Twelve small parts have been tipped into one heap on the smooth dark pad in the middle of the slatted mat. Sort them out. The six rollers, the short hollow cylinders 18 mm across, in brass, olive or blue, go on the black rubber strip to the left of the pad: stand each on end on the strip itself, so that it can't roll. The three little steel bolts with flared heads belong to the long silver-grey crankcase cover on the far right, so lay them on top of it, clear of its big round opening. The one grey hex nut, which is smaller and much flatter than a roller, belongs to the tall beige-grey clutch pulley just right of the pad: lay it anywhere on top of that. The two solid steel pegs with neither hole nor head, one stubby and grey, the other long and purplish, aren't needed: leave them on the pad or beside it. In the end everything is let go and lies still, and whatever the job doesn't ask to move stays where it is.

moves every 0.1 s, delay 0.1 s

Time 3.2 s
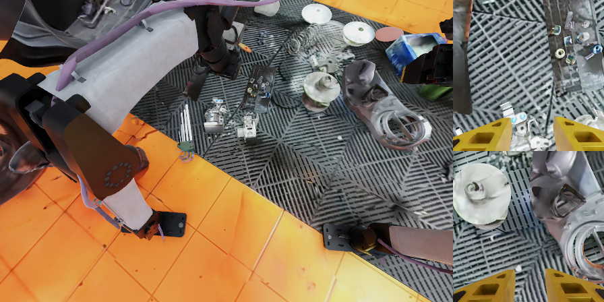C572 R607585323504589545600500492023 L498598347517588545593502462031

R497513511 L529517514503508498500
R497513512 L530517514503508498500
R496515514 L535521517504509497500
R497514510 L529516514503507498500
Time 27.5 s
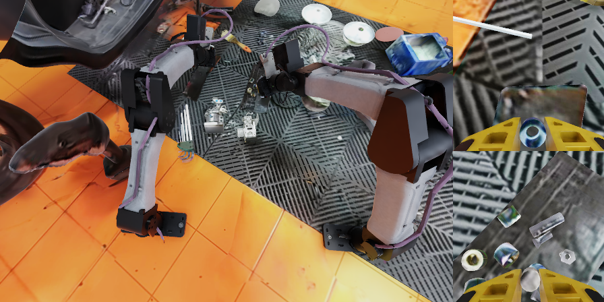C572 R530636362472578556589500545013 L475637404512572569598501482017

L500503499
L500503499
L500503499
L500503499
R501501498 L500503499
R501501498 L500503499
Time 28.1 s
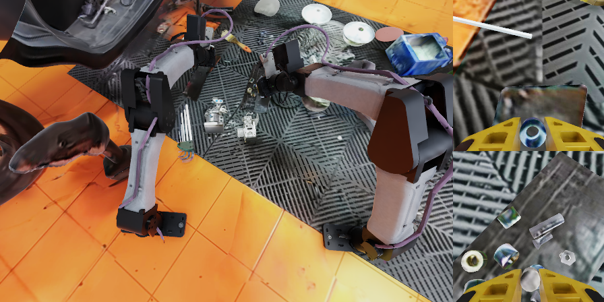C572 R530636362471577557589500545013 L475637404512572569598501482017

R501501499 L500503499
R502501498 L500503499
R501501498 L500503499
R501501498 L500503499
R501501498 L500502499
R502501498 L500503499
R502501498 L500502499
R501501498 L500503499
R501501498 L500503499
R502501498 L500502499
R501501498 L500502499
R501501498 L500502499
R501501498 L500502499
R502501498 L500502499
R501501498 L500503499
R501501498 L500502499
R501501498 L500502499
R501501498 L500502499
R501496499500500499490 L500502499499500500514
R501491499501500500490 L500502499499500500511
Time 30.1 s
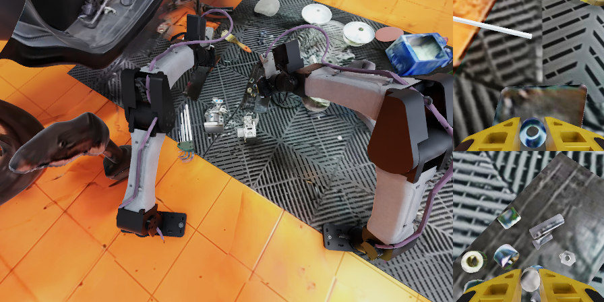C572 R530636362471577557589500545013 L475637404512572569598501482017

R500480500503500501490 L500502499499500500509
R500470501504500502490 L500502499
R501459504506500502490 L500493500501500500500
R501448508508500503490 L501484500502500499500
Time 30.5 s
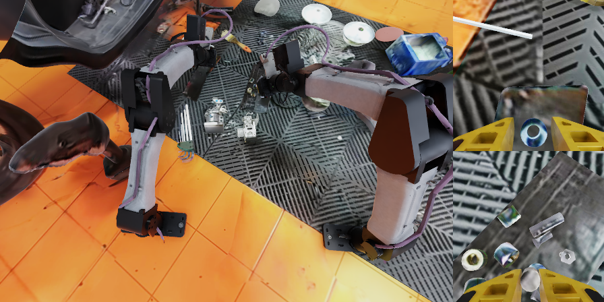C572 R531636362471577557589500545013 L475637404512572569598501482028

R506448517507500502490 L501470501504500499500
R510451524506500502490 L501455501506500498500
R509458524505500502490 L501450501507500498500
R515473524502500501490 L499439492506500498500
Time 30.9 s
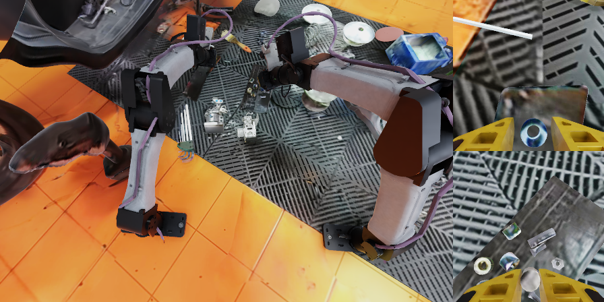C572 R531626365470575560589499546013 L475637404512572569598501482028

R518491521497500499490 L497427485506500498500
R513500514496499499490 L498428488507500498500
R511506510495499499490 L498425492509500498500
R510510508494498499490 L497430485508500498500
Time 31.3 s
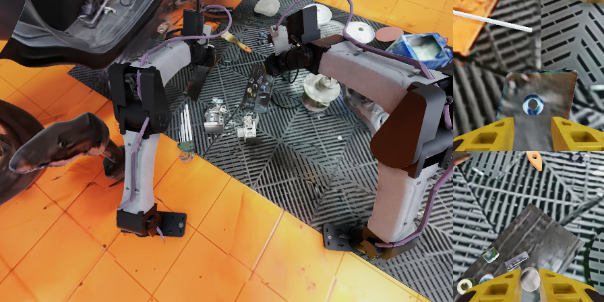C572 R536621372472574561590498544013 L474630399512573567598501482028

R509509514496498500490 L494440474504500499500
R510508516497499500490 L494441472504500499500
R510505511 L496442483506500499500
R506508510 L497449485506500499500
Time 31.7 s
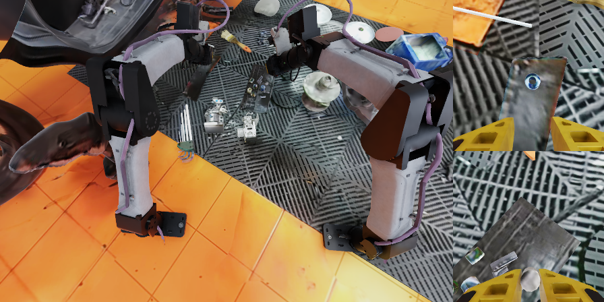C572 R538625375472577557589499545013 L472623392512574566598501481028

R501508509 L497459484505500499500
R499509511 L496466481503500499500
R499509510 L497465485504500499500
R500503509 L499460492507500498500
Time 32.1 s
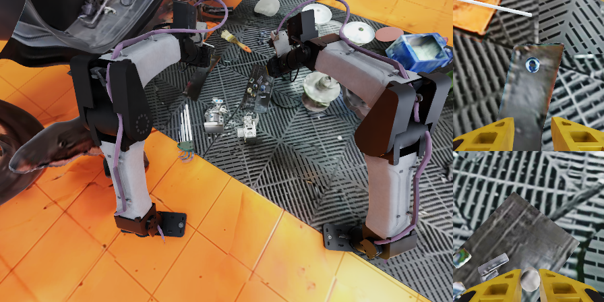C572 R539630376473579555589499545013 L471622386511577563598501481028

R500499509 L500460498508500498500
R500496510 L501463503508500498500
R500496510502499502490 L502465506509500498500
R500498510 L502468507509500498500
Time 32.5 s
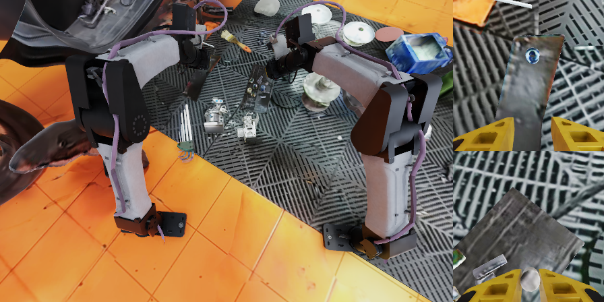C572 R539632377473579555589499545013 L471622384511577562598501481028

R500500509 L502470509509500498500
R501500507 L502472508508500498500
R501498506 L502473506507500498500
R501496506 L502473505507500498500
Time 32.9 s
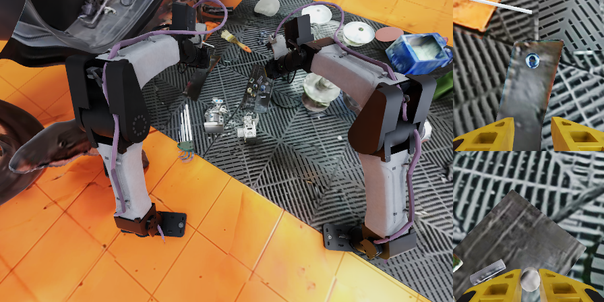C572 R539633378473579555589499545013 L471622385511576564598501481028

R501495506 L501474505507500498500
R501494506 L501474505506500499500
R501495506 L501474504506500499500
R501494506 L501474504506500499500
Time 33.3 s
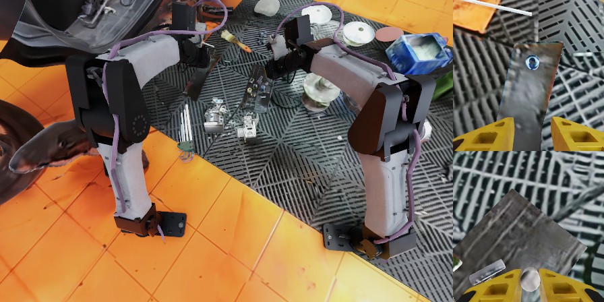C572 R539633378473579555589499545013 L471621385511576564598501481028

R501495506 L501475504506500499500
R501495506 L501475504506500499500
R501495506 L501475504506500499500
R501495506 L501474504506500499500
R501494506 L501475504506500499500
R501495505 L501475504506500499500
R501498503 L501475504506500499500
L501475504506500499500
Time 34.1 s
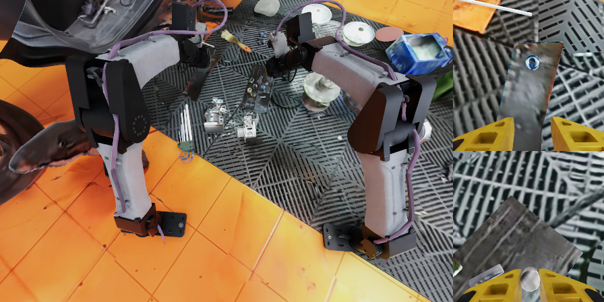C572 R539632379472578556589500545013 L471621385511576564598501481028

L501475504506500499500
L501476503505500499500
L501478503505500499500
L501481502504499499500
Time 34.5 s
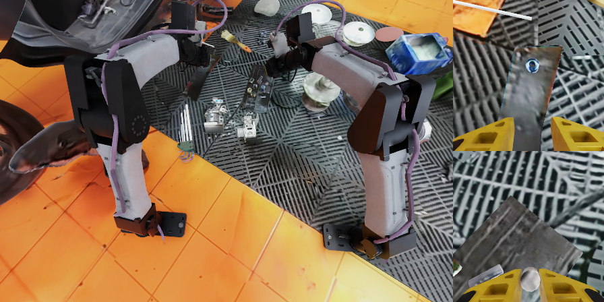C572 R539632379472578556589500546013 L471620386512574566598501481028

L500486502503500499500
L500489501
L500490501
L500490501
L500489501
L500489501
L500490501
R501506503 L500489501
R501511506 L500490501
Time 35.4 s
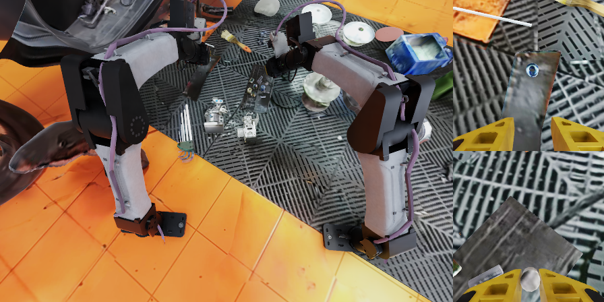C572 R539632380471578556589500546013 L471618386512573567598501481028

R501515508 L500490501
R501514506 L500490501
R502510505 L500490501
R502504505 L500490501
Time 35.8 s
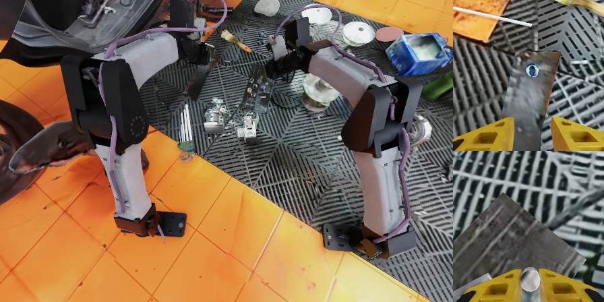C572 R539637381472579555589500546013 L471618386512573567598501481028

R501501507 L500490501
R500502507 L500491501
R499505505 L500494501
R499506502 L500497500
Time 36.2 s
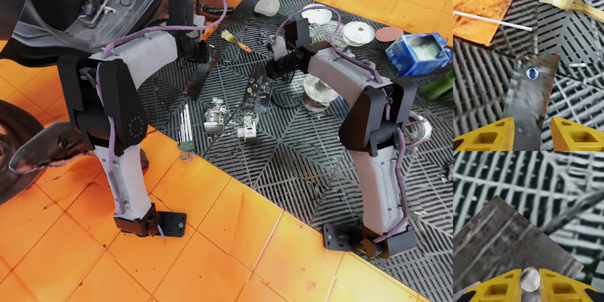C572 R540638383472578556589500546013 L471616386512573568598501481028

R499505501
R499502501
R499502501
R499502500
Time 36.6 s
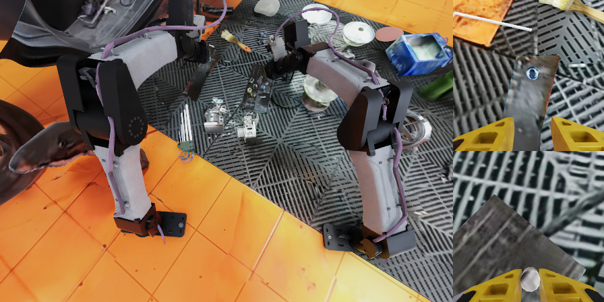C572 R540639383472578556589500546013 L471616386512572568598501481028

hold
R500502500
R500502500
hold
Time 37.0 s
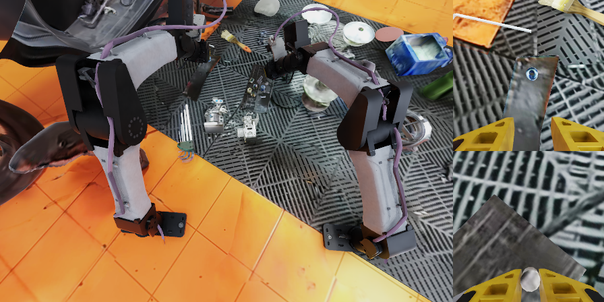C572 R540639384471578556589500546013 L471615386513572568598501481028

R500502500
R499502500
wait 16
R501501500500500500514 L504501499500502502500
R501502500500500500511 L507501497499505505500
R501502499500500500509 L514501494499511509500
L520502491498516512500
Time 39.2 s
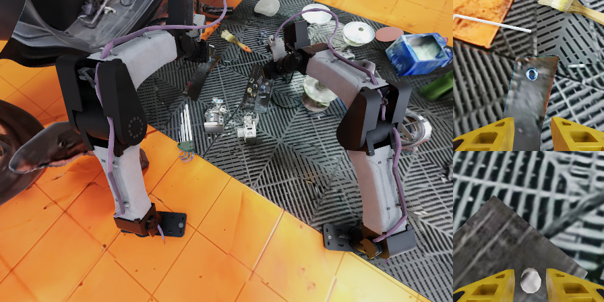C572 R539640384471578556589500546024 L471615386513572568598502480028

R500492499 L525503487497520515500
R500487500501500500500 L530505484497522516500
R500476501503500501500 L530508482496524517506
R500465502505500501500 L528511481496524518506
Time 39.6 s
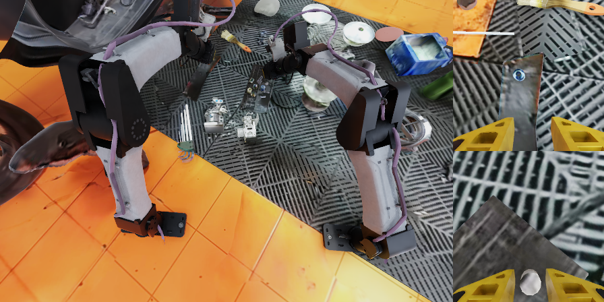C572 R539640384471578556589500546023 L477614384515574566592514463028

R503453502507500501500 L526510482496524518500
R506442503508500502500 L525511481496525518500
R516436501508500502500 L525513480496525518500
R525431501508500502500 L525516479495525518500
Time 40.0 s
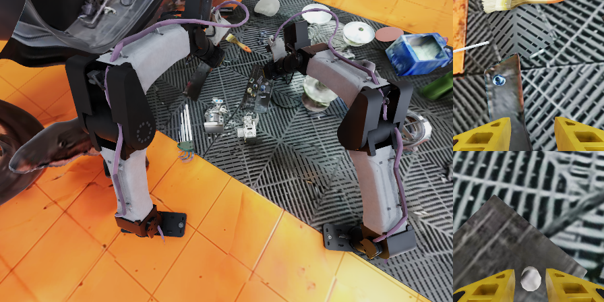C572 R540639384471577556589500546023 L485612380518577562578527444033

R534437498506500501500 L524518478495525518500
R538445495505500501500 L524517478495526517500
R537454489502499500500 L523520478495526517500
R534459485 L522521477494526517500
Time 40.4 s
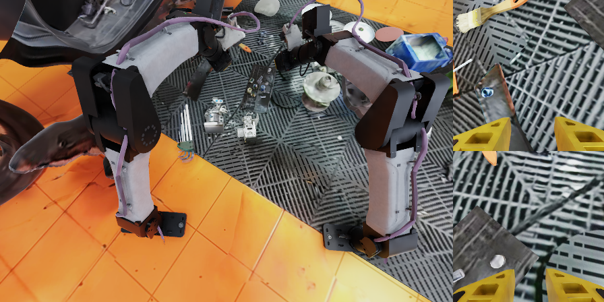C572 R550629384472575559590498544023 L492612375520579557558537428033

R531459484502497500500 L523522477494526517500
R530458482502497501500 L523524475494527517500
R530456482502497501500 L523528474494527517500
R531455481502497501500 L521532473493527517500
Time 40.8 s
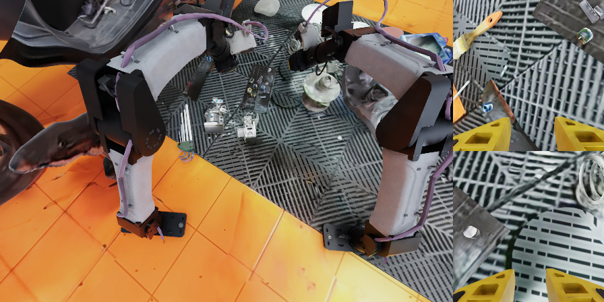C572 R562626381473577557590499544023 L499610370522582553534545417033

R531457479502497501500 L520530473493527517500
R530460476 L520528474493527516500
R528462474501498501500 L520528474493527516500
R527463473 L520530472493527516500
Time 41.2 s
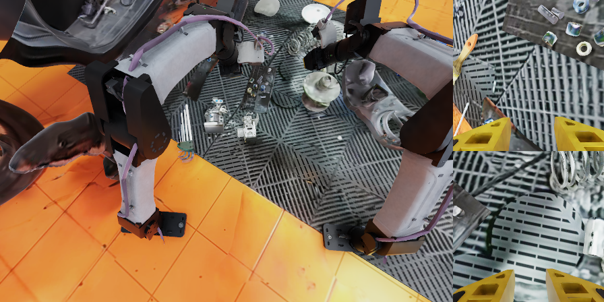C572 R573621376473578557590499544023 L504610364523585548507547412033

R526463472501497501500 L519531471493527516500
R526464470501497501500 L518531470493528516500
R526465470502497501500 L517530471493528516500
R525469469502497502500 L516529471493527515500
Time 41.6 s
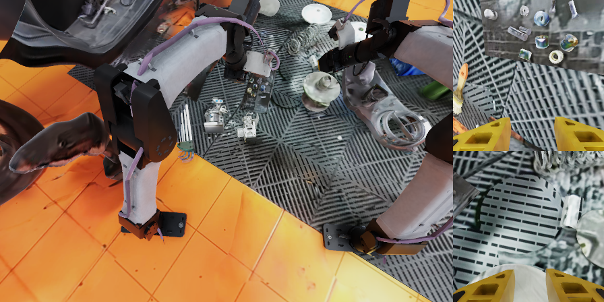C572 R583618370474579555590500543023 L510611358524588542479547414033

R515471476502497502500 L511529476493520512500
R508479485502497502500 L511536482493517510500
R503486491503497501500 L510541488493514509500
R502491492502497501500 L511545490492513509500
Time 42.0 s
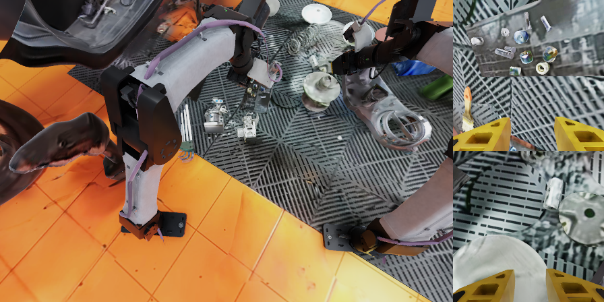C572 R591616365474579555590500543023 L514612354524589538459545420033

R501491494502497502500 L511543490492511508500
R500487498504498502500 L510538490493508506500
R500487499504498502500 L507534491493506505500
R500490499503499501500 L506532493494504504500
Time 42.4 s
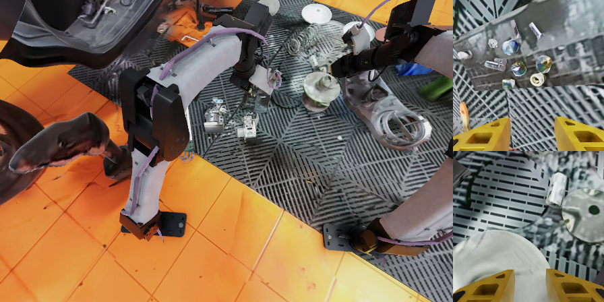C572 R591618364473579555590500544023 L516618354523591535451542423033

R499491498 L506534495493503504500
R499493498 L506535494493503503500
R499495498 L506534494493502503500
R499495497 L504531492493502503500
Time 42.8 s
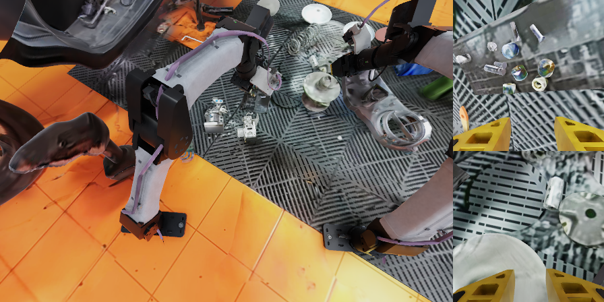C572 R591618365473578556590499544023 L517620355523591535450542424033

R499495497 L504528492494502503500
R499496496 L504527492494502503500
R499496496 L504526492494502503500
R499496496 L504526491494502503500
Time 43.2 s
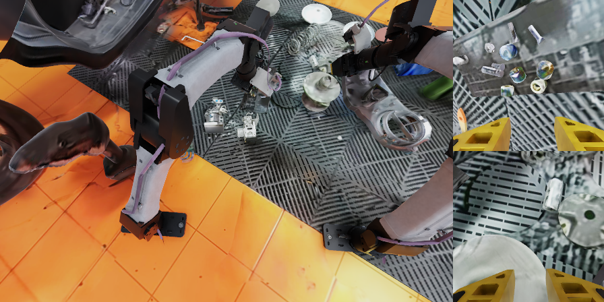C572 R591617366473578556590499545023 L517621355523591535450541424033

R499496496 L504526491494502503500
R499496496 L503526491494502503500
R499496496 L503526491494502503500
R499496496 L503526491494503503500
R499496496 L503526491494502503500
R500495497 L503527490493502503500
R500493498 L503527490493502503500
R500492499 L503527490493502504500
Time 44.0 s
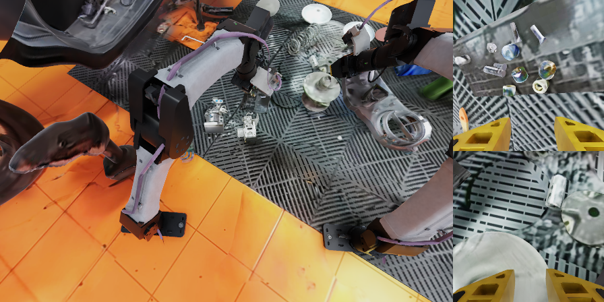C572 R591618365472578555589500545023 L517621356523591535450542424033

R500492499 L503527490493502504500
R500492499 L502527490493502504500
R500492499 L502528489493502504500
R500492499 L502528489493502504500
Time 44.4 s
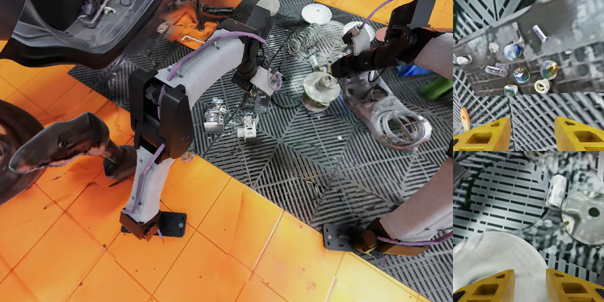C572 R591618365471578555589501545023 L517621356523591536450542424033

R500492499 L502528489493502504500
R500493499 L501528489493502504500
R500493499 L502528489493502504500
R500493499 L502528489493502504500
R500493499 L501528489493502504500
R500493499 L502528489493502504500
R500493499 L502528488493502504500
R500494499 L502528488493502504500
R500496499 L501528489493502504500
L501528489493502504500
L501528488493502504500
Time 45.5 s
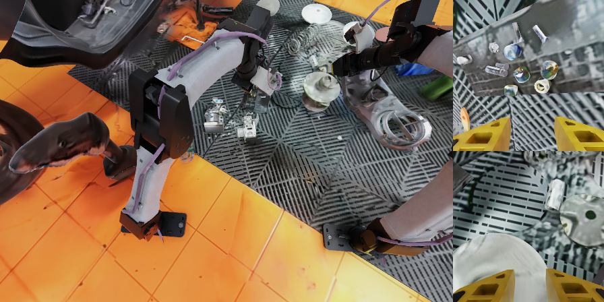C572 R591616365471577556589500545023 L517621356523591536450542424033

R500502499 L501528489493502504500
L501528489493502504500
L501528489493502504500
L502528489493502504500
L505536491493502504500
L507540493493502504500
L508540495494502503500
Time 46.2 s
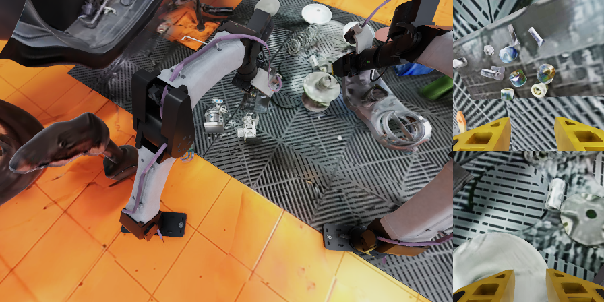C572 R591616364471578556589500545023 L518624355522591534450540424033

L509534497496502502500
L509526498497501501500
L509521498
L508521498497501501500
